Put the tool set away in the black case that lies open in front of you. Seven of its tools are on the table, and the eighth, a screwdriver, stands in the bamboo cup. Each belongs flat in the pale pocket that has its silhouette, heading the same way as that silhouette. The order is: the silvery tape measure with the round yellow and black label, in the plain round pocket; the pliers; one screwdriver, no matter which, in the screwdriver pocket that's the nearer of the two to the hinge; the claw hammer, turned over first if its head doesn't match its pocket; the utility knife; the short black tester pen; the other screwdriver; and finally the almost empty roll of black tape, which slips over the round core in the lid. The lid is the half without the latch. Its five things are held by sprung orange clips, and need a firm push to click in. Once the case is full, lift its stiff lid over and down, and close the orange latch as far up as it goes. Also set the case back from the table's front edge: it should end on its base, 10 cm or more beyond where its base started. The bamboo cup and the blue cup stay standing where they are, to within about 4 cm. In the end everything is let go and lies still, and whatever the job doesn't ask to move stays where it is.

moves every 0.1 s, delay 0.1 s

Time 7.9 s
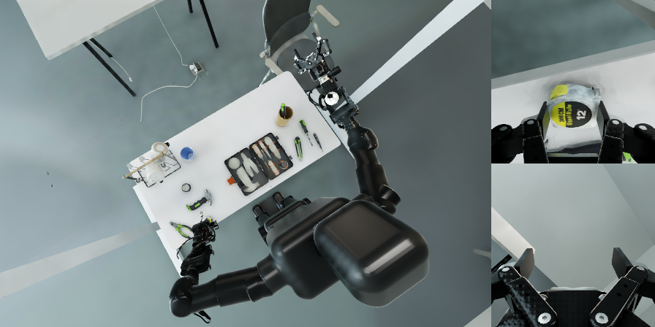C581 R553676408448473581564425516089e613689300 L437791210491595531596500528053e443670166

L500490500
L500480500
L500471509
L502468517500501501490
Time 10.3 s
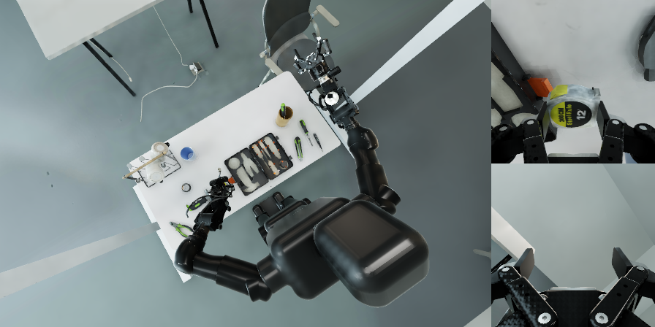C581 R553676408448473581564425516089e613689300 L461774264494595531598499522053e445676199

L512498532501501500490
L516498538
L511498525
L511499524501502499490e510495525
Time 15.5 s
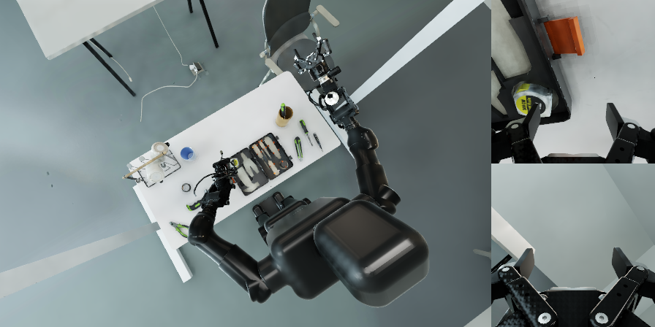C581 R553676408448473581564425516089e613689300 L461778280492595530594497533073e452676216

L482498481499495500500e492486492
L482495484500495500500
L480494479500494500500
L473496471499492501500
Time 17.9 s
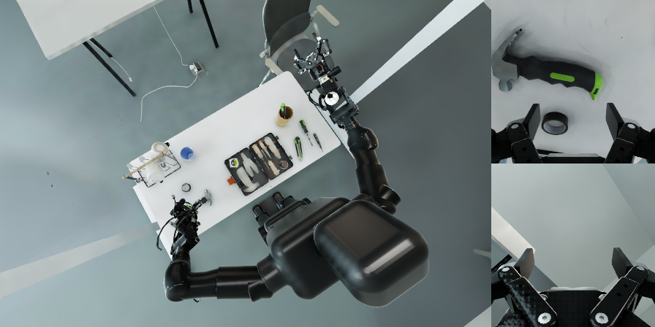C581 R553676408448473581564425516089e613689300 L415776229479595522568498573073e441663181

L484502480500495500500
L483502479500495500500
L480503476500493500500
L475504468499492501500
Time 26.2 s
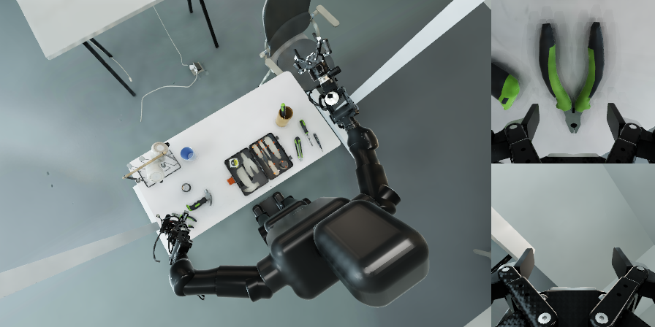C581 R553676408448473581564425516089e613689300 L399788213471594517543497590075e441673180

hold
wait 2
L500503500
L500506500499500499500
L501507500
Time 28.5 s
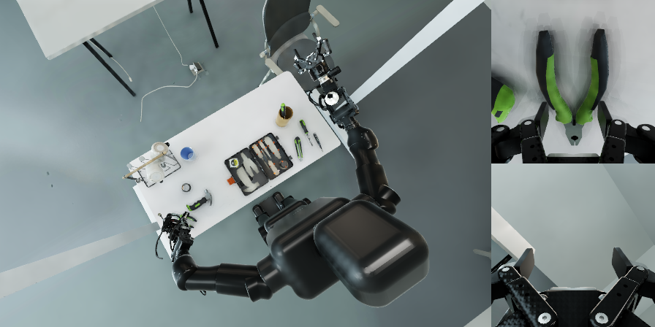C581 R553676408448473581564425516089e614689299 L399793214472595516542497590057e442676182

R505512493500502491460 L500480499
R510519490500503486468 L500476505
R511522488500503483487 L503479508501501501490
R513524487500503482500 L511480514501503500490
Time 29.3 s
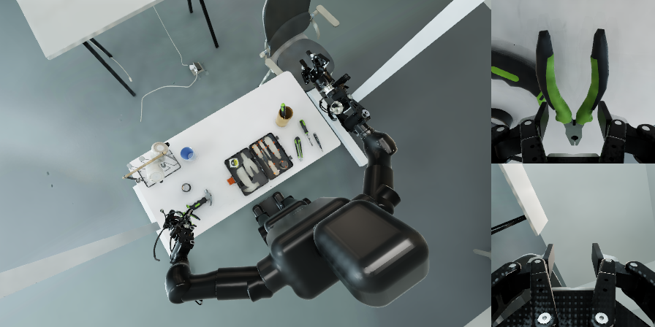C581 R560693399447498585527405515047e631688294 L410780221474595517548497588057e441665179

R508513492500500489500 L517492520501504500490
R509518490500500486500 L521491522501504500490
R508516491500500488500 L521492524502504499490
R508515491500499488500 L521494523501504499490
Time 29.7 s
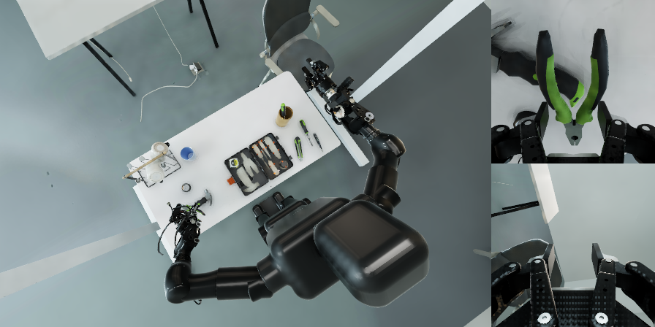C581 R563699395447507585510402515047e636685292 L418777228476595519552496585057e441664180

R509519489499499485500 L524495525501505499490
R509515492499500488500 L522496524502505499490
R508514492500499488500 L521497523501504500490
R509518490500498485500 L524498525501504500490
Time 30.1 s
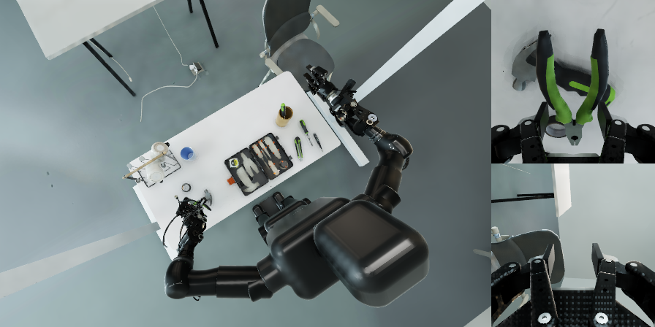C581 R565705391449518584492402516047e640682291 L425776235477595520557496582057e441664184

R508515491500498488500 L523498524502504499490
R508514491500498489500 L522498522501504499490
R510519490499498486500 L525498525501504499490e503498524
R508516492499498488500 L524498524501504499490e503497524
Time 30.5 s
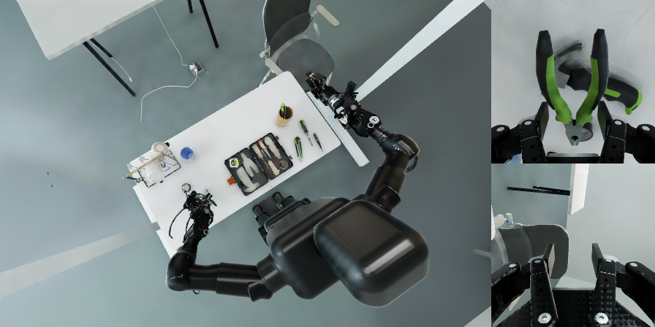C581 R569713387450529582472405517047e643678290 L435776243480595522560494580057e441665190

R508514492499497488500 L523497525501505500490
R509516489499497486500 L525498526501505500490
R507513492500497489500 L523499522501505499490
R506513492500496489500 L523499523502504499490e507497525
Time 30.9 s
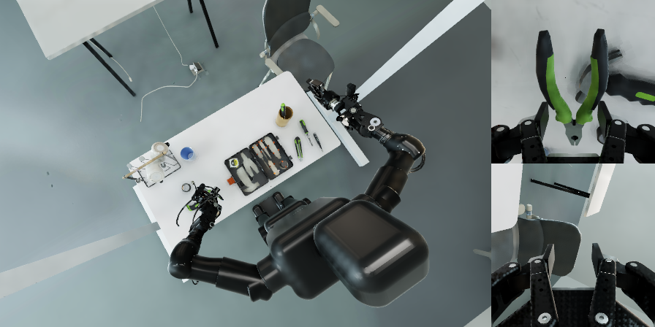C581 R572720383453538579456412516047e645675290 L444776252482595524565494576057e443665199

R508518490499496486500 L525499525501504499490e509496530
R507514492499497489500 L522497525502505500490
R505514493499496490500 L522497524502505500490
R506519493499495487500 L526499523501505500490
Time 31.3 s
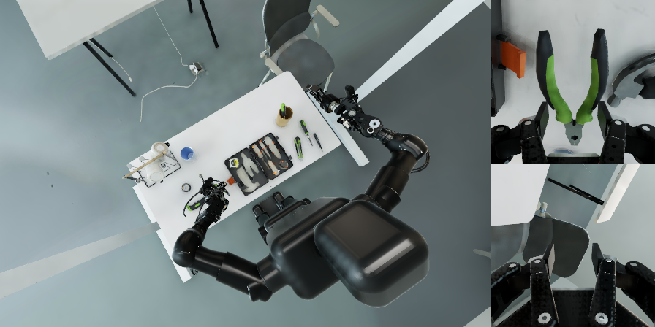C581 R575727380456548576440421515047e645674290 L453776259483595525568492573057e446665208

R505516494499496489500 L523498523501504500490e513495528
R504515496499495490500 L523499522501504499490e516493530
R504520495498494487500 L524497528502505500490
R504518496498496490500 L522497525502505500490
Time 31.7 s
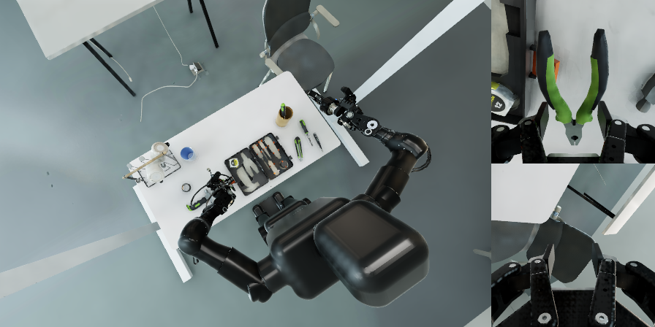C581 R578735377460558572425434511047e644673291 L463776268486595527572491569057e451665217

R502516496498495491500 L523499522501504500490
R504521495498493487500 L526499524501504500490e520497526
R502517496499495490500 L524498521501504500490e520494524
R501517496498495491500 L522497523502505501490
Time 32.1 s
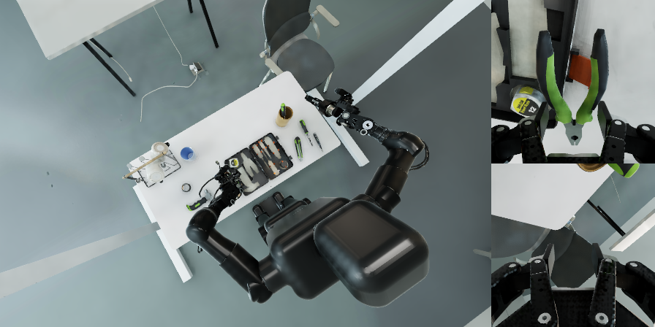C581 R579742375464565567416446506047e642674292 L472777275487595528575491565057e458666225

R503522494497493488500 L525498526502505500490
R502517496498494490500 L523499521501504499490
R502517496498493491500 L523500521501504499490e521499518
R504522495497492488500 L525501524501504500490e525500520
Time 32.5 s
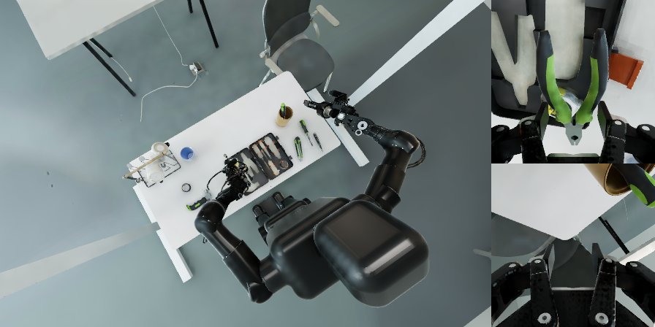C581 R581750373468572561408461499047e639675294 L480777283490595530578489562057e464667231

R503518495497494491500 L523498522502505501490
R501518495497493491500 L523502519502505500490
R504524494496490487500 L524506522501505500490
R503528493495489486500 L525510521501505499490
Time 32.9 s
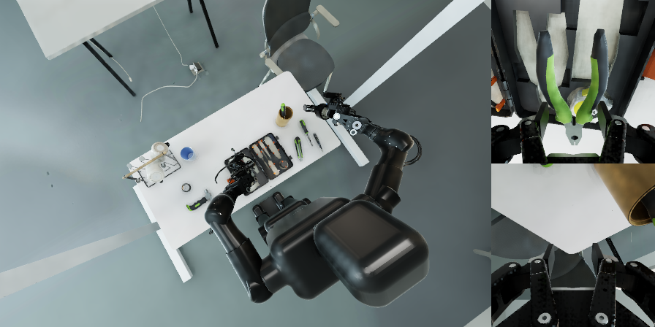C581 R583759370475581553403477490047e635677296 L489778292491594532582489556057e472669236

R502525494496489488500 L521512516501504499490
R500516496497493493500 L513509509
R500513497497495495500 L509508505
R501513497498494494500 L506509504
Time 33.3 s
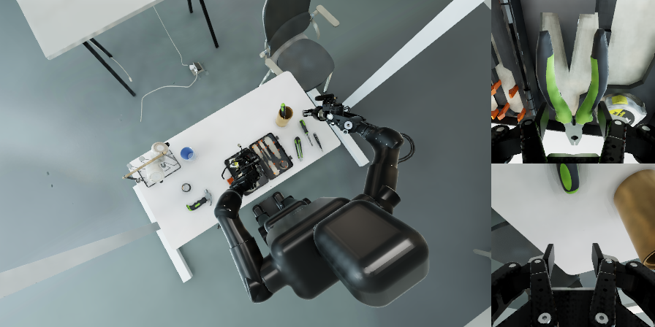C581 R584767369480586546403489479047e630679298 L495782296493594533584488553057e478674239

R501513496498494494500 L505509504500501500490
R500510497498495495500 L505507503
R500506499498497497500 L504504503
R500505499499498498500 L502505501
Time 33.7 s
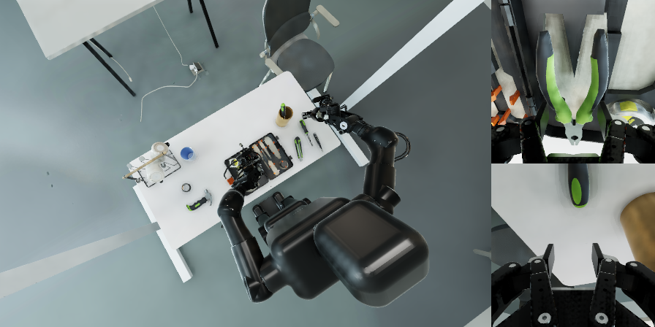C581 R585772367483589542404495472047e626681299 L496785297493594533584488553057e479678238

R501506499499498498500 L501505500
R500508498498497497500 L501506500
R500507498498496497500 L501506501
R499506498499497497500 L501506500
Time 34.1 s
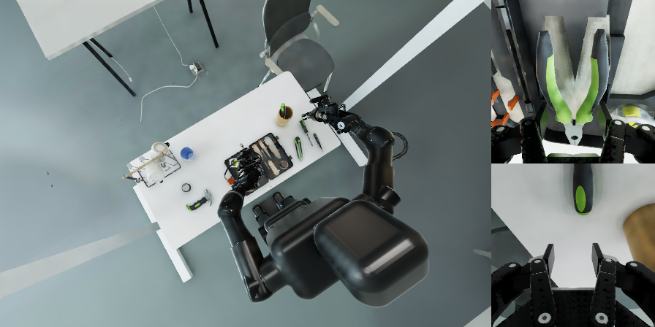C581 R586774367485591540405498468047e624681300 L496787298493594533584488553057e479681237

R500503499 L502504499
hold
hold
hold
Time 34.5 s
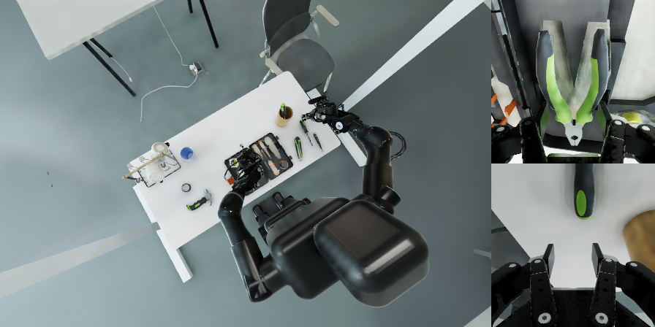C581 R586775366486591539405500468047e623682300 L497788297493594533584488553057e479684236

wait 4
L500502501501501500490
L500504501
L500506499
L500505498
L500505498
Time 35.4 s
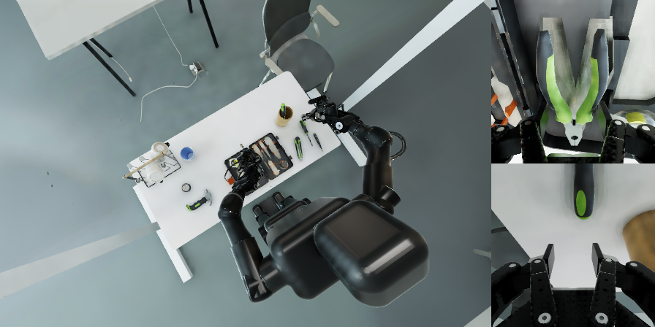C581 R586775366486591539405500468047e623682300 L496790298493594534585487552057e479686235

L501505499
L501504498
L500503497
L500500500
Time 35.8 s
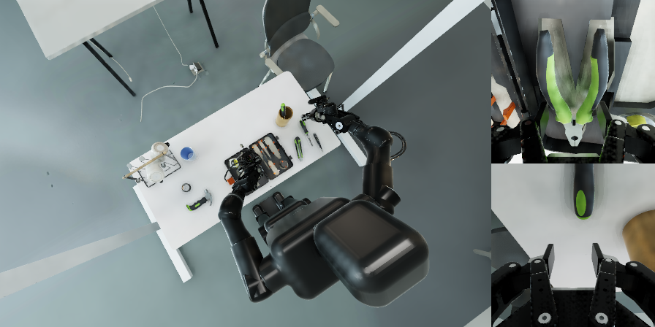C581 R586775366486591539405500468047e623682300 L497790298493594535585487552057e479687235

hold
hold
hold
hold
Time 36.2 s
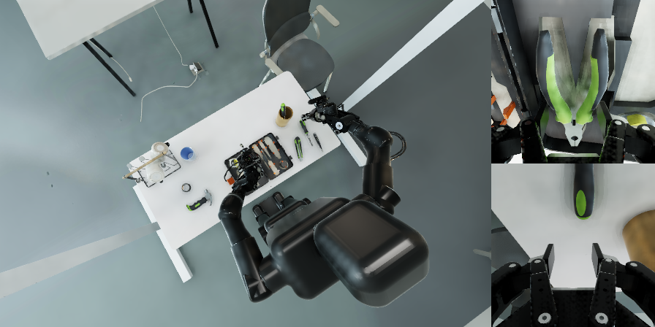C581 R586775366486591539405500468047e623682300 L497790298493594534584487552057e479688234

L500501499
L501500498
L501501498
L500501498
L500501498
L500502498
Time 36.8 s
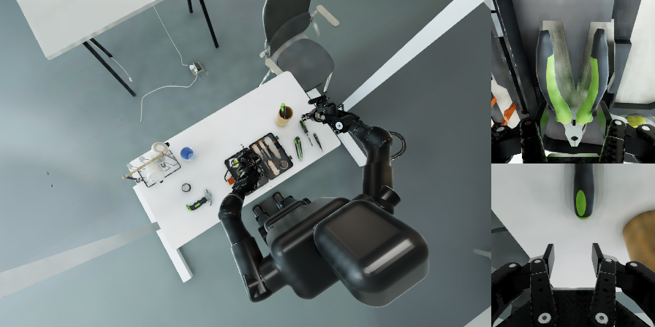C581 R586775366486591539405500468047e623682300 L497790298493594534585487552057e479688234

L499503499
L499503499
L500502499
L500500500
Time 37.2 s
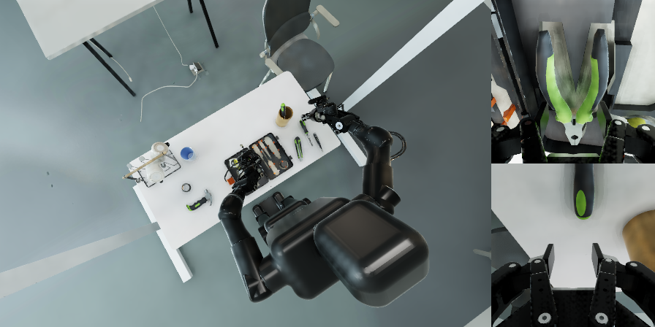C581 R586775366486591539405500468047e623682300 L497791298494594534585487552057e479688234

hold
hold
hold
L500500500500500500514
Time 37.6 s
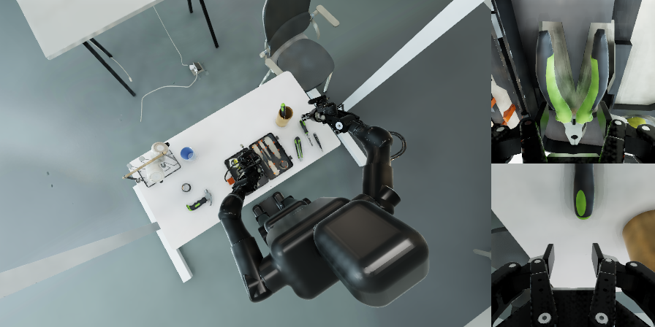C581 R586775366486591539405500468047e623682300 L497791298493594534585487552057e479688234

L499500499500500500505
hold
hold
L498491500
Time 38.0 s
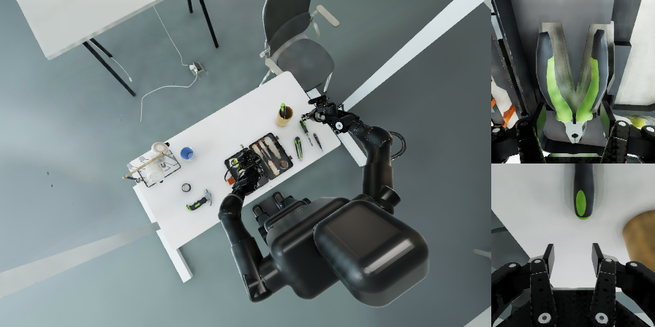C581 R586775366486591539405500468047e623682300 L497791298494594534585487552062e478687234

L499482500
R500502496 L493476498500497499504
R501504492 L489475494499494498500
R502505490 L479480487498489497500e480474496
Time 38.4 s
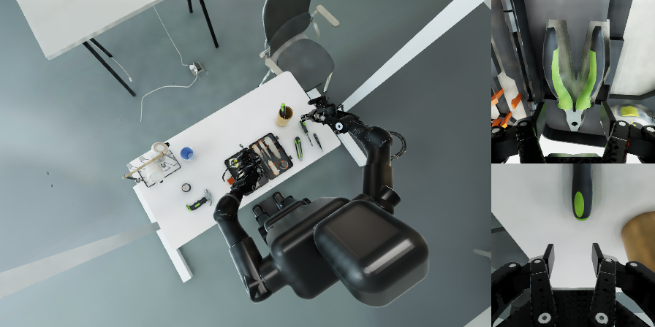C581 R585776365486591539406500467047e624682300 L495783296494594532582486556064e473682233

R503504491 L473485482498486496500e479474494
R502504491 L467489480498486497500
R502504492 L468492479498485497500
R502503495 L478496484498489498500
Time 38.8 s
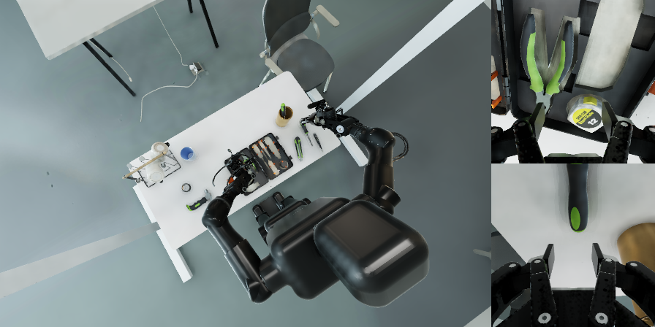C581 R585778361486591539406500467047e626682299 L485778287493596528568484572065e465674230

R502505495 L479496483498488497500e490484495
R502506495 L476496479497485496500e489481493
R502506495 L476493487499490499500
R502506495 L478494486499489498500
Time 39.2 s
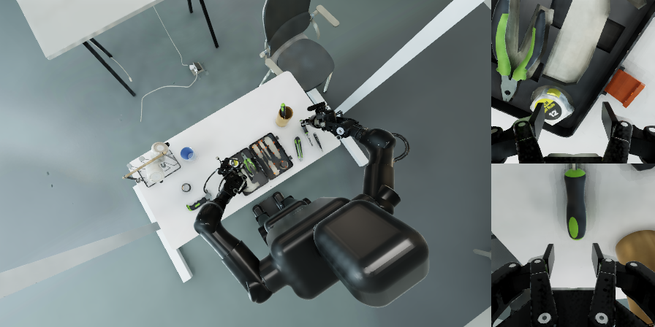C581 R586780359486591539405500467047e627683298 L476777280493597523554484583065e460670227

R501507494 L475496479497486497500
R501506495 L478497484498489498500e494485495
R501507496 L479497483498488498500e496483497
R501508496 L475492483498486499500
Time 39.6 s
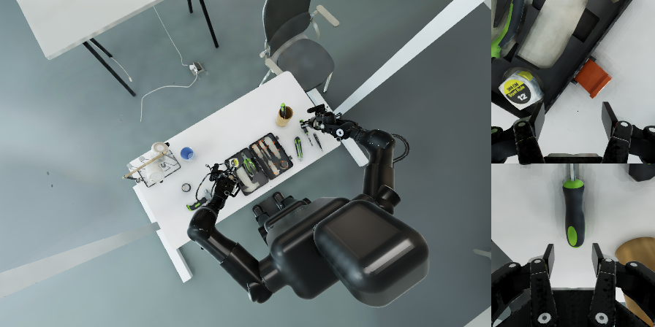C581 R586782357486591540405500467047e627684298 L468776273493598518537486592065e455666223

R501507497 L478494487499489499500
R501506499 L478497483498489499500
R501508500 L475499478497486498500e494489491
R501507499 L479499483498488499500e498489496
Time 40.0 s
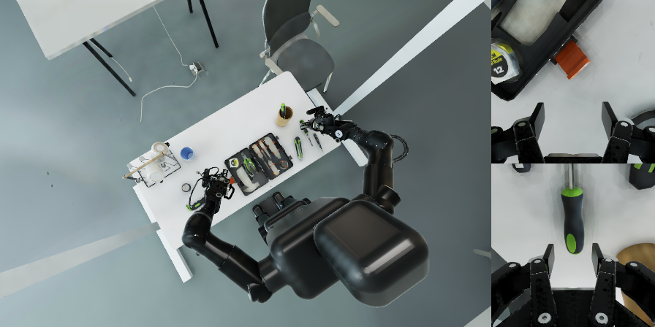C581 R586785357486591539405500467047e626686298 L459775265493599513519489598065e452663219

R501507499 L478498487499489500500
R501508500 L476499482498486499500
R501507500 L478501482498488500500
R500505500 L478502482498488500500
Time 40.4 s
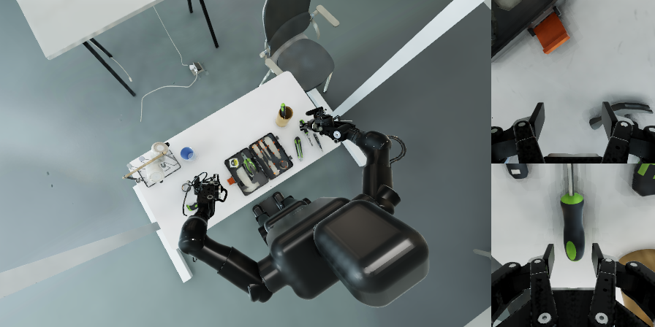C581 R586787356486591539405500467047e625687297 L451775259491599509502491600065e450660216

R501505500 L475503478497485499500e497495494
R501504500 L479502482498488499500e499494498
R501504500 L479500486499490500500
R501504500 L475501482498486500500
